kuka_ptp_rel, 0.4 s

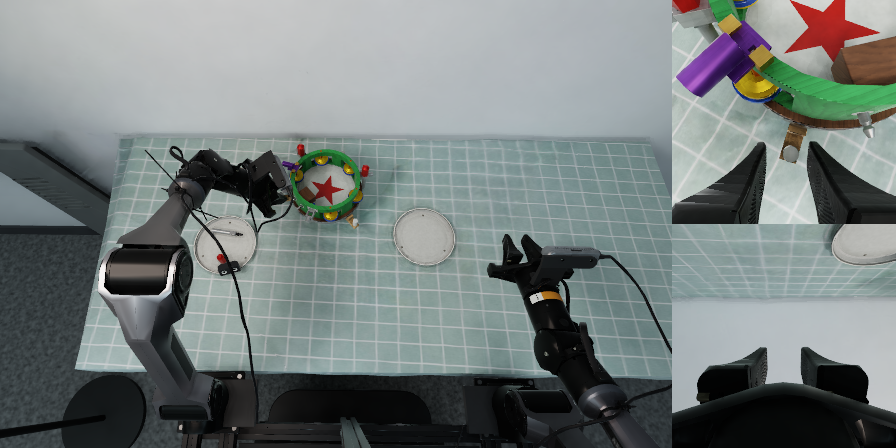R joints 1 58 -12 7 -19 -6, 293 -295 171, 92 0 -39, 0 100 0, 29. L joints -1 116 -78 -42 49 89, 436 193 76, 24 -47 -85, -90 -44 -1, 29. Camera 36 50 851, 39 1 -92, 2 -100 0

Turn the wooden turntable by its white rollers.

R: GRIP(30.0)
L: PTP_REL {A1 0.15, A2 0.14, A3 -0.25, A4 0.06, A5 0.22, A6 0.00}
L: GRIP(29.5)
